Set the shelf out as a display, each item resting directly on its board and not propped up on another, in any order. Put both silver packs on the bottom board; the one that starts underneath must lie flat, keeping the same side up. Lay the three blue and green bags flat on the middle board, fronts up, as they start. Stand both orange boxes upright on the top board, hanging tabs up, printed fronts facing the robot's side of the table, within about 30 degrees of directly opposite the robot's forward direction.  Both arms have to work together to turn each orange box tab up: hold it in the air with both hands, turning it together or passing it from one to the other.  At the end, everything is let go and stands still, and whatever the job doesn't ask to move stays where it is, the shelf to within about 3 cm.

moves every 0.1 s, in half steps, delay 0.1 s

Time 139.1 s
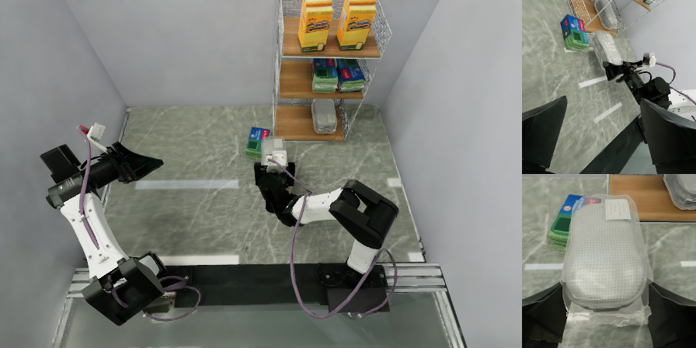C560 R513709383503519598600494498076 L428659355567518572559429462084

R564498539507494507490
R555492534509496507490
R552490538509494507490
R548490539511492507490
R560500546509492507490
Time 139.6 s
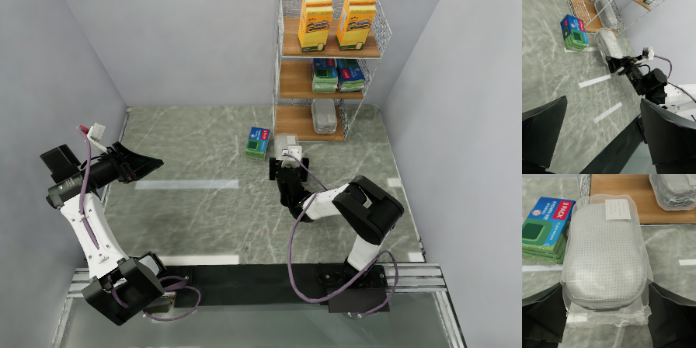C560 R525712390504519598600495497076 L428659355567518572559429462084

R548498537510496505490
R535504548508494503490
R522508559508492503490
R518506560508490503490
R514496582510494503490
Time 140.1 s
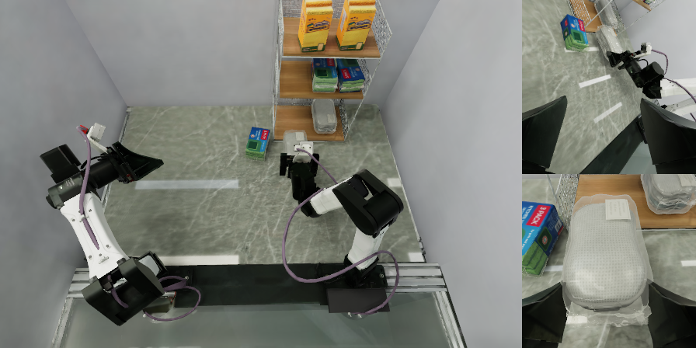C560 R535716397503520598600496497076 L428659355567518572559429462084

R498480592514492505490
R486474593514492505490
R488480593514492503490
R494488594510494501490
R495494588508494501490
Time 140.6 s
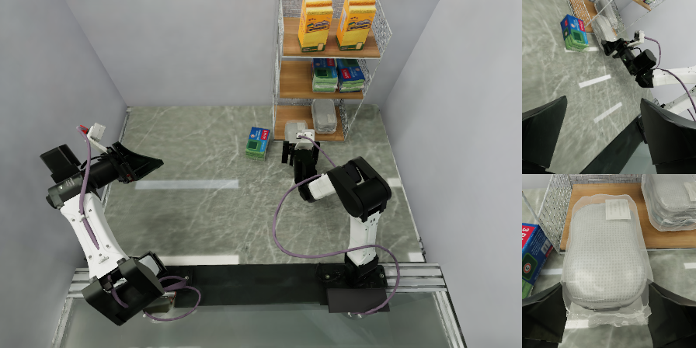C560 R536718412503519598600498498076 L428659355567518572559429462084

R499498590506496501490
R501500589504496498490
R499502584504496498490
R501506587502496498490
R503508589
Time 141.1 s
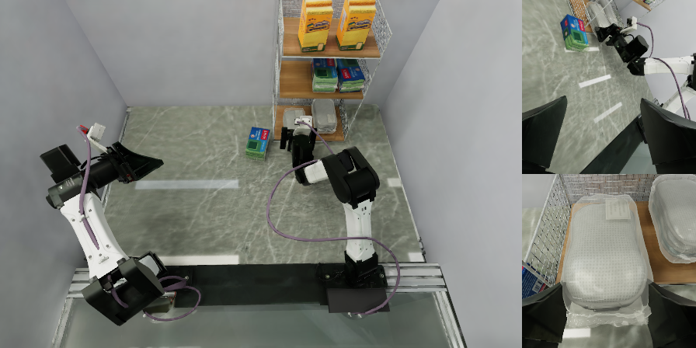C560 R535719429502517599600500498076 L428659355567518572559429462084

R504506581502496496490
R505512569502496496490
R506518557502496496490
R503522553
R505522553
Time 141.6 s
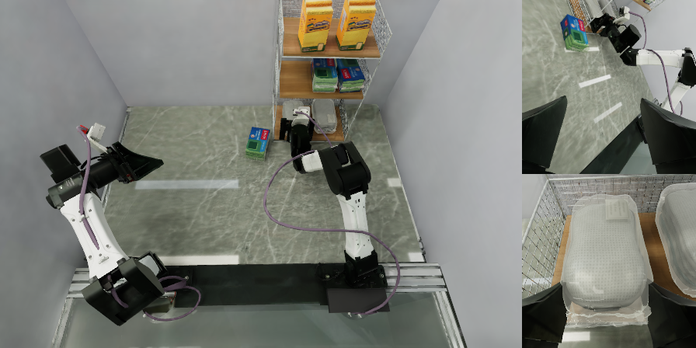C560 R535723442502517598600500498076 L428659355567518572559429462084

R506514537502496498514
R506512521500496498510
R507510507498496496508
R505504507
R507502507
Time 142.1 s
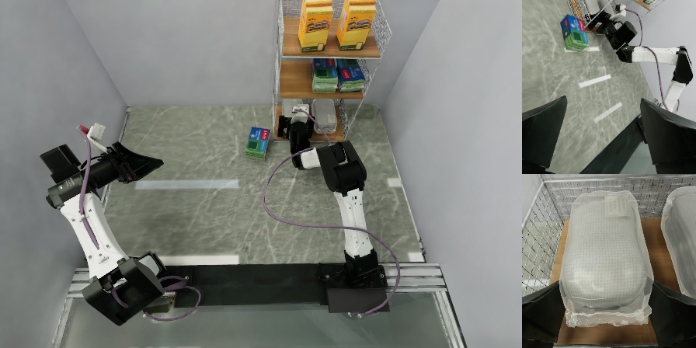C560 R535725447502517599600500498085 L428659355567518572559429462084

R507502507
R505502507
R505502507
R504500504
R501514486
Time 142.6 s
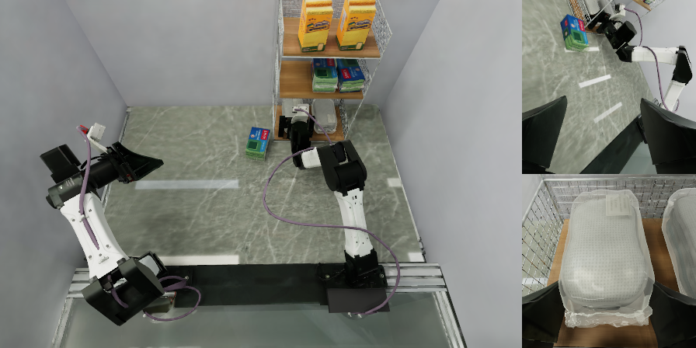C560 R535725448500517599600499500085 L428659355567518572559429462084

R501528470
R500526442
R499522413
R502516402
R496498421
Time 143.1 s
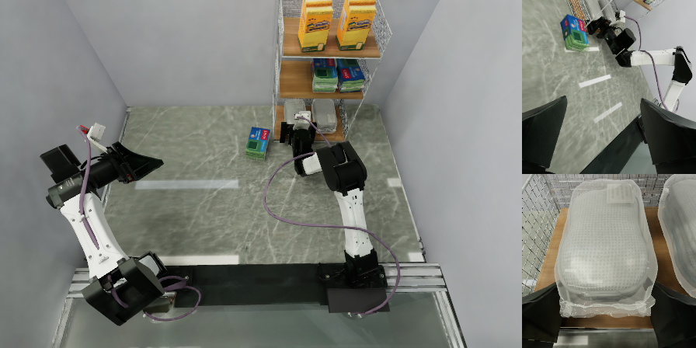C560 R537728441500514599600499500085 L428659355567518572559429462084

R493490431
R494486439
R498482438
R498478445
R497476455
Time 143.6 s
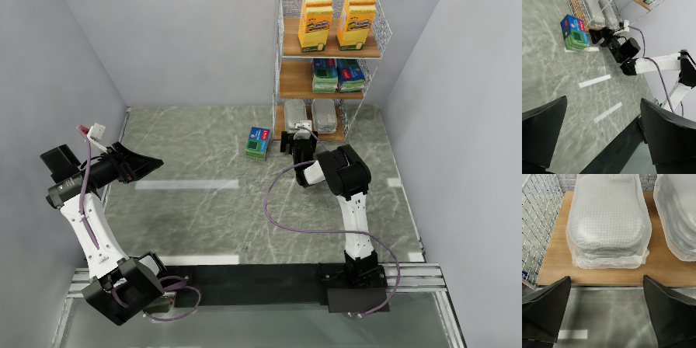C560 R537729430500517599600498501085 L428659355567518572559429462084

R498466464
R497458470506504503500
R497454472508504505500
R497454474508504505500
R497456474508504505500
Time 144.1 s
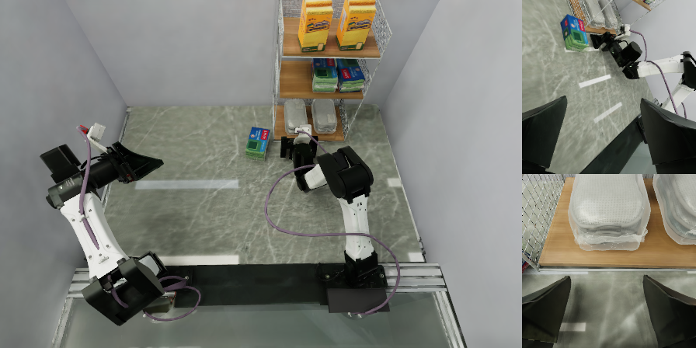C560 R537729425500519598600497501085 L428659355567518572559429462084

R496456477508504505500
R496458483508504505500
R495460487510504505500
R497462488508504505500
R497464488508504505500
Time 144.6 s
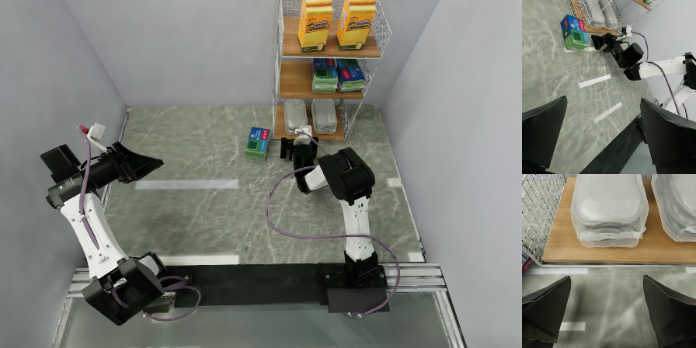C560 R537728423500519598600496501085 L428659355567518572559429462084

R497464490508502505500
R497466492508502505500
R498474498508502505500
R500488500
hold
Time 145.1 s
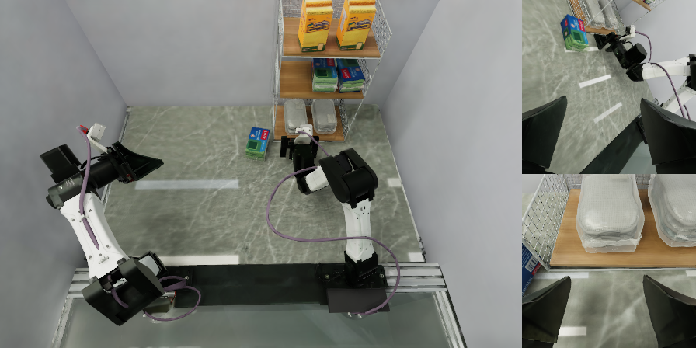C560 R536723422501516599600497500085 L428659355567518572559429462084

R500506498
R498506498
R498508498
R498506500
R498506500
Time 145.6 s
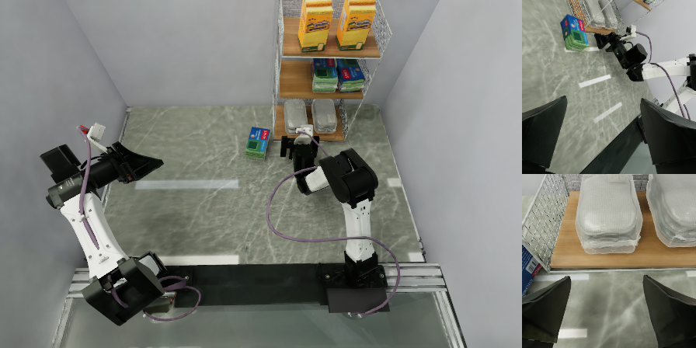C560 R537723422501515599600498499085 L428659355567518572559429462084

R500506500
R500506500
R500506500
R500506500
R470478495498502500500
R441450490498504500500
R413424485496508500500
R401394490500510500500
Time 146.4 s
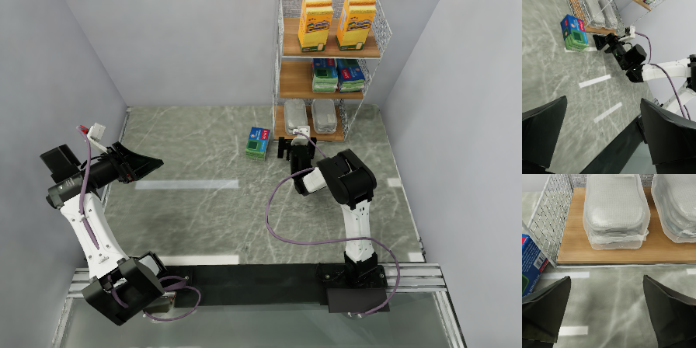C560 R531723420501517599600498499085 L428659355567518572559429462084

R414394493500514502500
R435420491496518500500
R455456489490518495500
R453476487489518493500
R443480484491518493500
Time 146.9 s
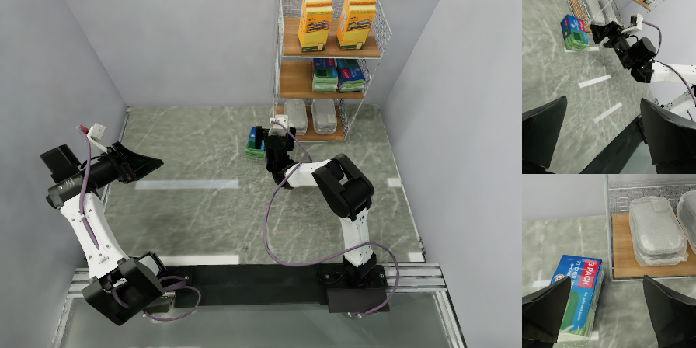C560 R512706418503514599600501496085 L428659355567518572559429462084

R439482486492516495500
R437510485491518493500
R449542489487518491500
R471556493485518488500
R492564495487516489500
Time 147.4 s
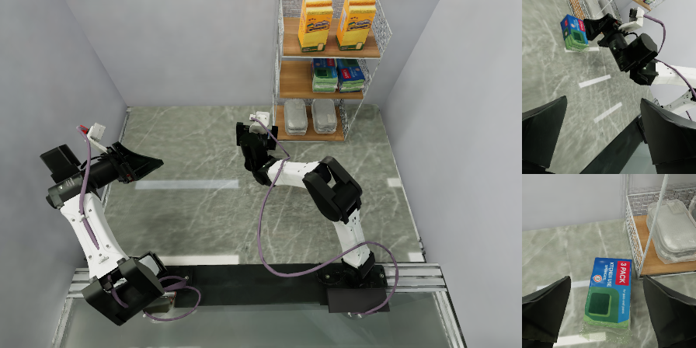C560 R497701416509514599600503491085 L428659355567518572559429462084

R508556499491516491500
R512548503493514493500
R508544503495512493500
R504534502496510496500
R502528502496508496500
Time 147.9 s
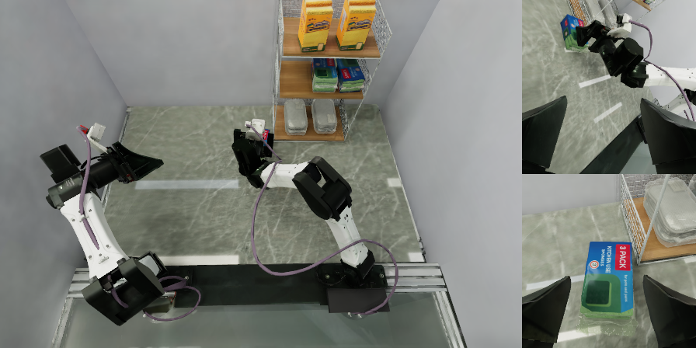C560 R497710415515517597599500484085 L428659355567518572559429462084

R500524504496506496500
R500522504498506496500
R500524504498506496500
R500522504498506496500
R500516504
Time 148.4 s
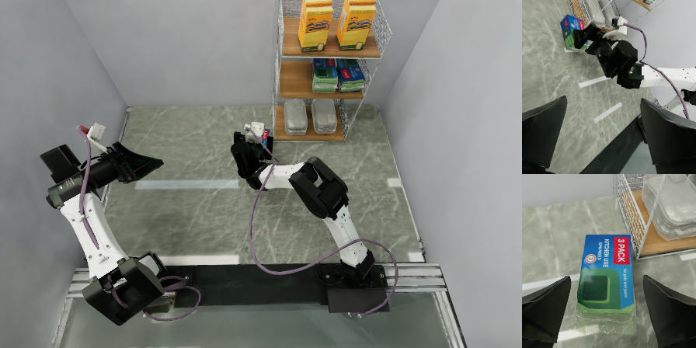C560 R497714415518518597598498483085 L428659355567518572559429462084

R500506504
R499500506
R499500506
R499500506
R500502504
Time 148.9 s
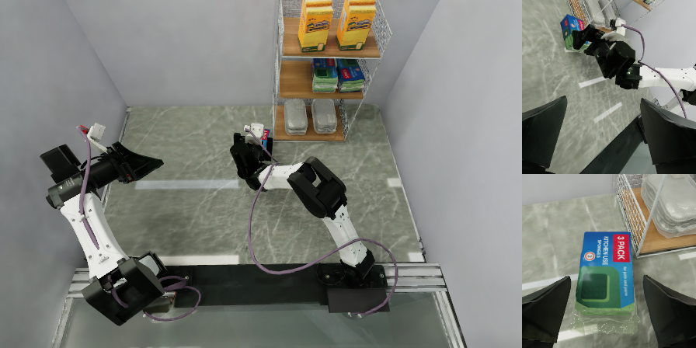C560 R497715415518518597598498482085 L428659355567518572559429462084

R502506500
R502508498
R502506498
R500504498
hold
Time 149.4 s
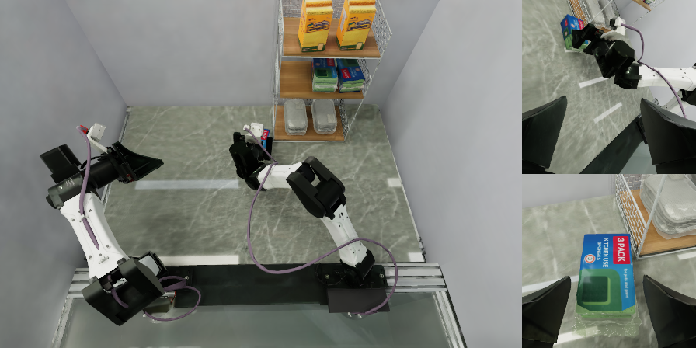C560 R497715415520518596598498480085 L428659355567518572559429462084

hold
hold
hold
hold
hold
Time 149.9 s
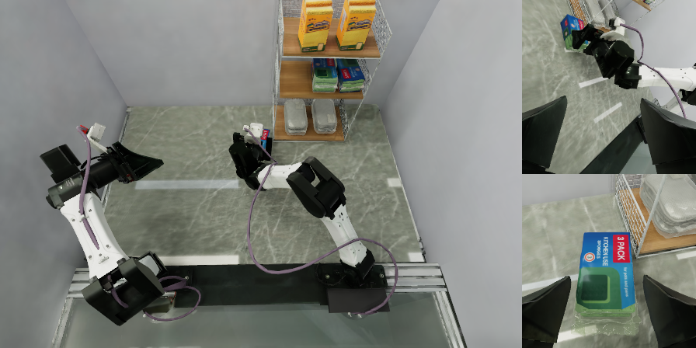C560 R497715415520518596598497480085 L428659355567518572559429462084

hold
R496516502
R494532503
R494546501
R496550502
R496540502504502504500
R496530504505502507500
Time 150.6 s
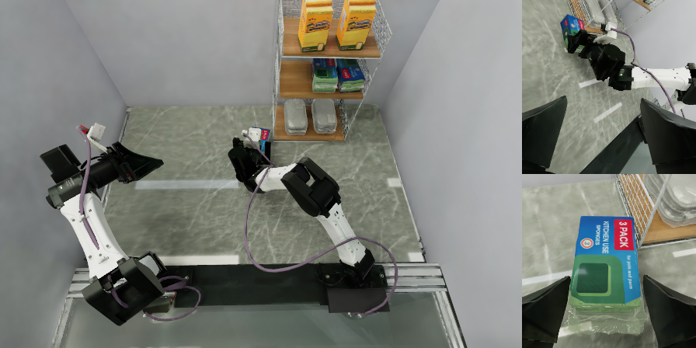C560 R497724415520520596598494481085 L428659355567518572559429462084

R498520504507502509500
R498512504507502509500
R498500504507502509500
R498494502507502507500
R498492502506500505466
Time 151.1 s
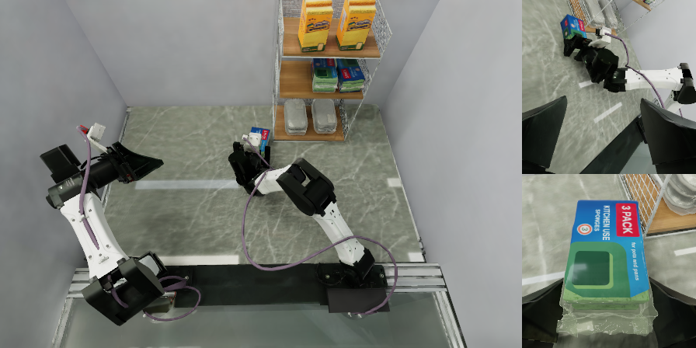C560 R496729415520520596598495480085 L428659355567518572559429462084

R500492502506500505466
R500494502504500504475
R500494502504500504486
R500496500504500502486
R502498500504500502486
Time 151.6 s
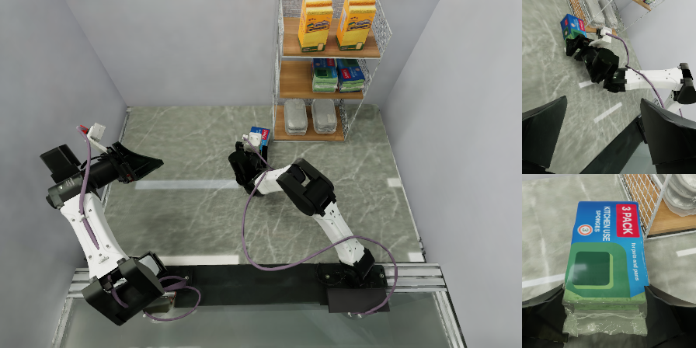C560 R496728415520519596598497480066 L428659355567518572559429462084

R504470498
R507444495
R507448495
R507448495
R504452496
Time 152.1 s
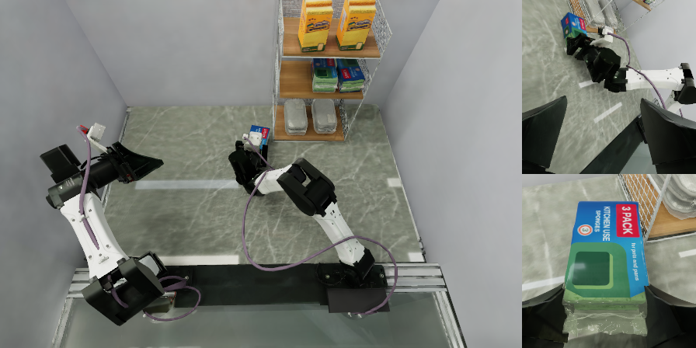C560 R496726415520518596598498480066 L428659355567518572559429462084

R505462494
R507470495
R507468495
R504470496
R502476498
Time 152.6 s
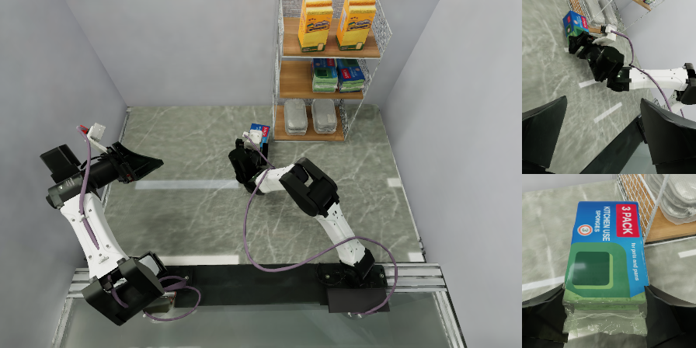C560 R496723415520518596598498480066 L428659355567518572559429462084

R502492498
R502506498
R502512498
R500510500
R500508500
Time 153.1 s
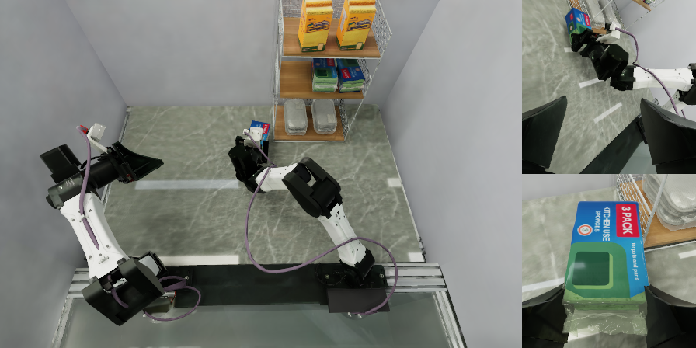C560 R496720415520518596598499480066 L428659355567518572559429462084

R500508500
R500508500
R500508500
R500508500
R500508500
R504468476500496500490
R511428453502492500490
R513388431504488502490
R507338428511486509490
R499360456513490511490
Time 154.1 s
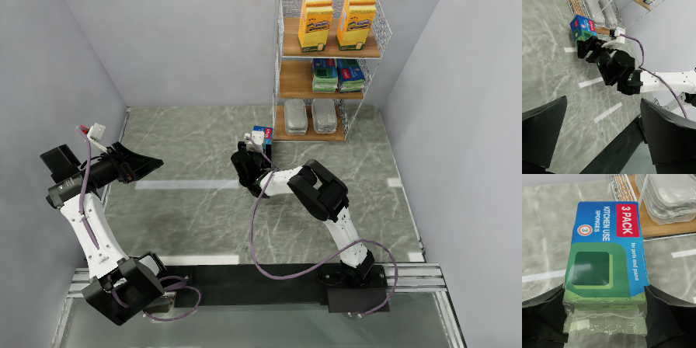C560 R499715407518520596598494483066 L428659355567518572559429462084

R505378456509490509490
R513404451502490500490
R532408445500486496490
R540382446504484498490
R556372466508482501490
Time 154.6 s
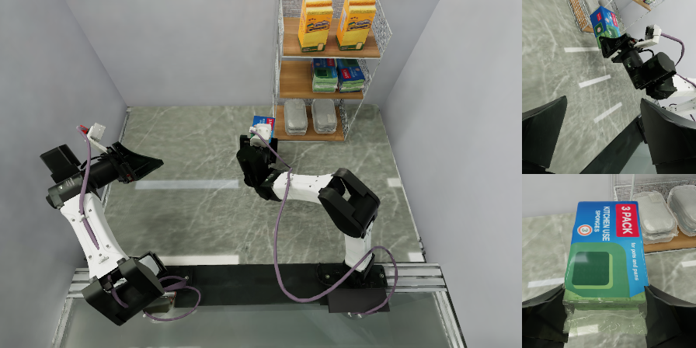C560 R502692397511514598599499489065 L428659355567518572559429462084

R568380481508482499490
R585400499507480495490
R599414514507480493490
R600418523507478491490
R592416524507476493490
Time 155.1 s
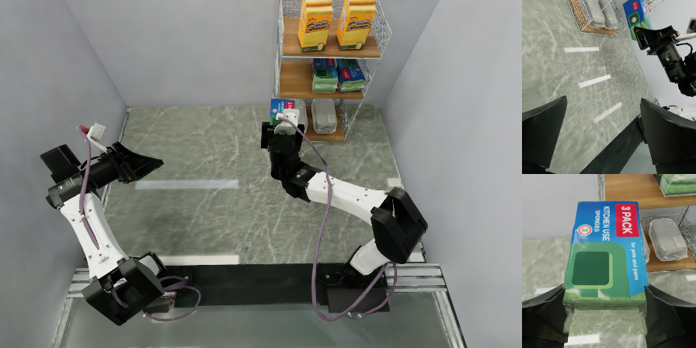C560 R518669394505507600600502495065 L428659355567518572559429462084

R564432539507474493490
R541450553505474494490
R511470549503476494490
R487478565502478496490
R476480580502482498490
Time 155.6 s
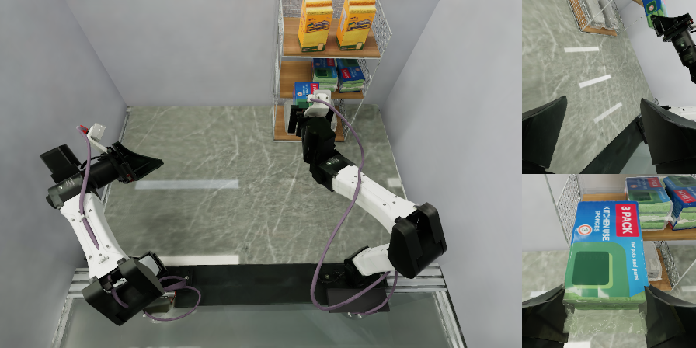C560 R535659402501504600600499499065 L428659355567518572559429462084

R474484596502486500490
R479486602504488502490
R483482601506490503490
R483478601508490505490
R484472573508490505490
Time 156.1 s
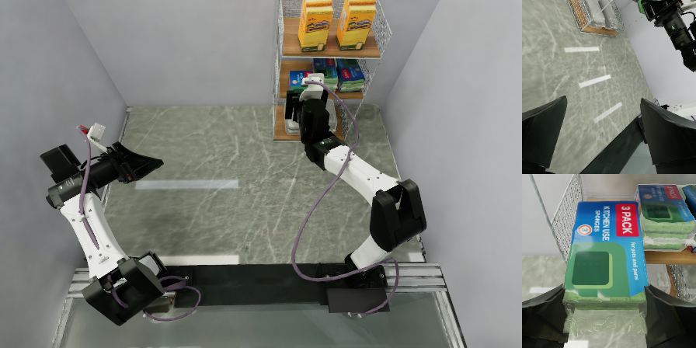C560 R532662419498507600600497502065 L428659355567518572559429462084

R490476573508490505490
R494478574508490505490
R494476574508492505490
R497490570506492503490
R496492560506492503490
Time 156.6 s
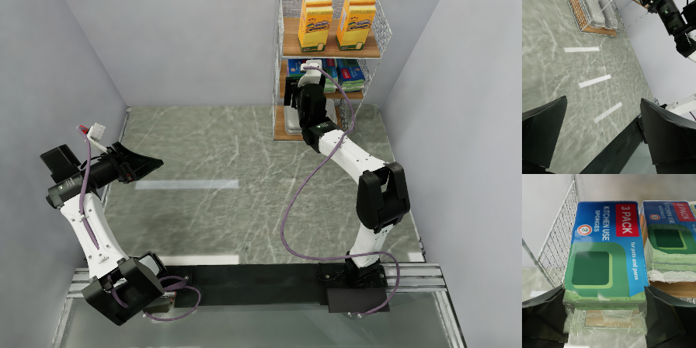C560 R532662432497506600600498503065 L428659355567518572559429462084

R496488556506492503490
R499482552508492503490
R498480538508492503490
R497482532508492503490
R495484528508492503490
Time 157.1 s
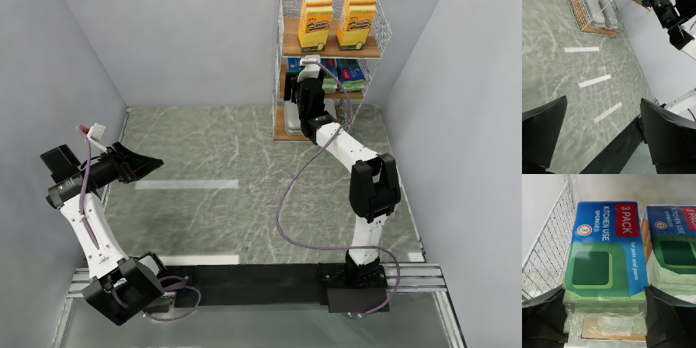C560 R533665440497507600600497504065 L428659355567518572559429462084

R495484530508494505490
R499484532508494505490
R499482532508494505490
R499486532508494505490
R499486526508494505490
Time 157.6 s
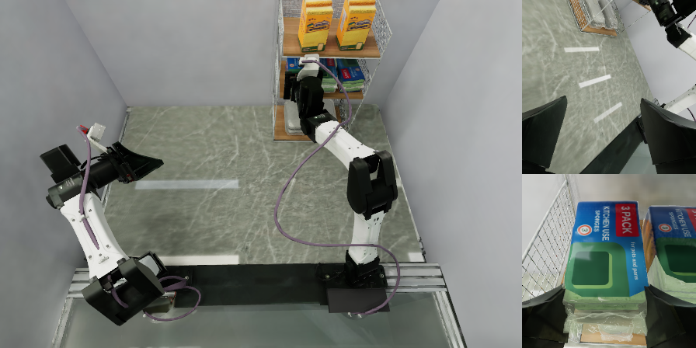C560 R532666443496507600600497504065 L428659355567518572559429462084

R498486520508494505521
R496484518508494505521
R496484518508494505518
R496482516508494505500
R496480516508494505500
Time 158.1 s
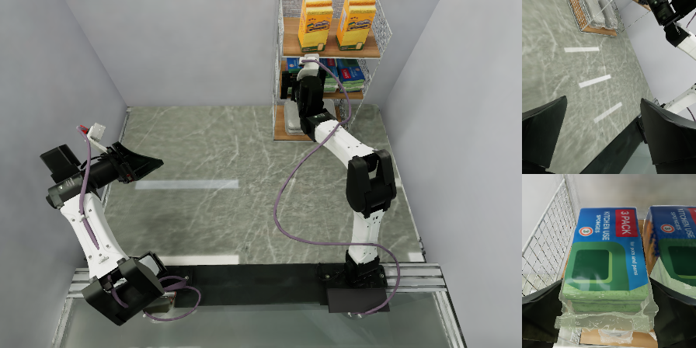C560 R532667444496507600600497504085 L428659355567518572559429462084

R499478514508496505500
R497478510508496503500
R498484504506498503500
R496492500
hold
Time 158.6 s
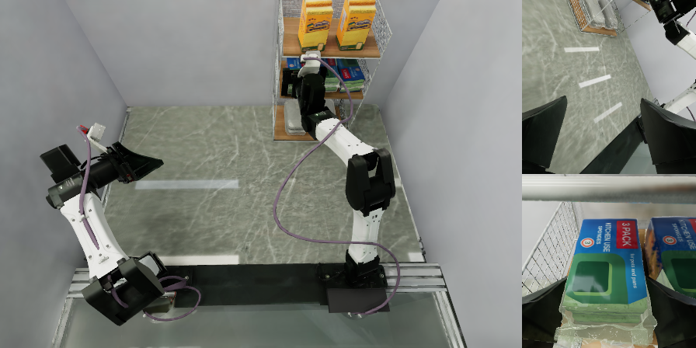C560 R532664446493504600600499507085 L428659355567518572559429462084

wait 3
R501502470
R504500440
R505500434
R509480416
R505454412508500503500
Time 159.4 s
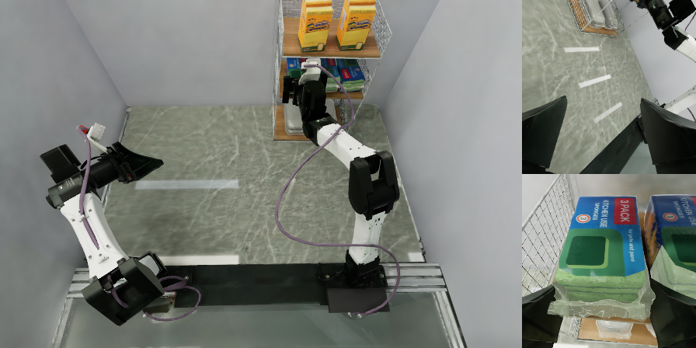C560 R533669441493508599600498507085 L428659355567518572559429462084

R507462414508502503500
R508470424506504503500
R509482437506504503500
R508496443
R507500448
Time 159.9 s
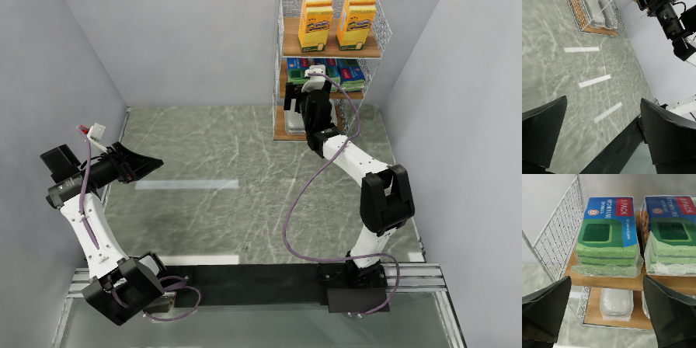C560 R534664428492504600600498508085 L428659355567518572559429462084

R507494454
R506490460
R508492463
R508492465
R508494465
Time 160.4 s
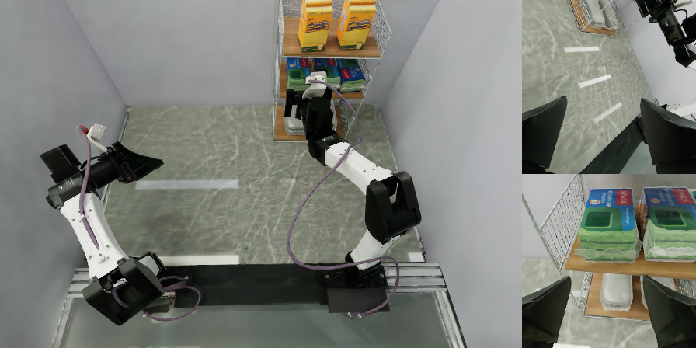C560 R534664423492504600600498508085 L428659355567518572559429462084

R506494464
R507496471
R506496477
R506496481
R506498483
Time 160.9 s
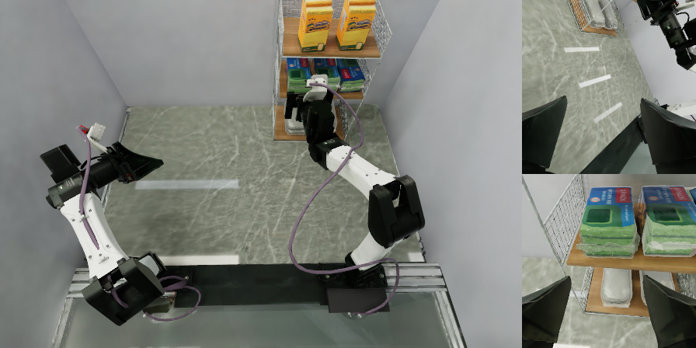C560 R534664421492503600600498508085 L428659355567518572559429462084

R506498483
R506498483
R506496485
R503496490
R500500496
R500506500
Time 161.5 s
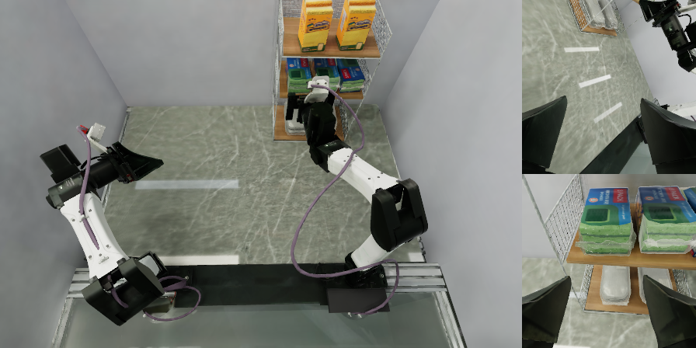C560 R535663418493503600600499507085 L428659355567518572559429462084

R498508502
R498506502
R498504502
R498504502
R498504502
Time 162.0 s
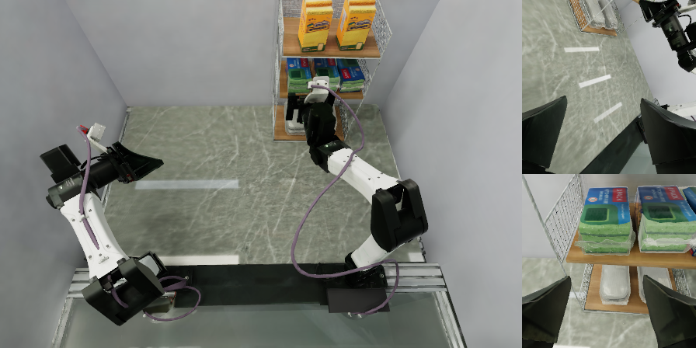C560 R535663418494503600600499506085 L428659355567518572559429462084

R498504502
R498504502
R500504502
R500504502
R500504502
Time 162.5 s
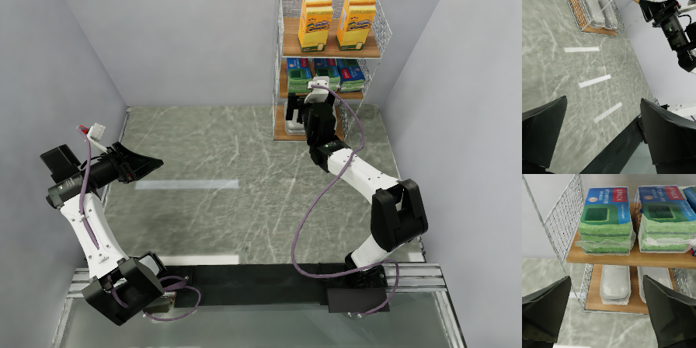C560 R535663418494503600600499506085 L428659355567518572559429462084

R500504502
hold
R500504502
R500504502
R500504502
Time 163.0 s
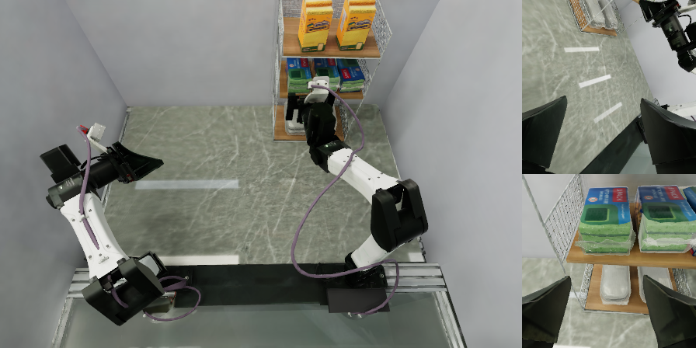C560 R535663418494503600600499506085 L428659355567518572559429462084

done
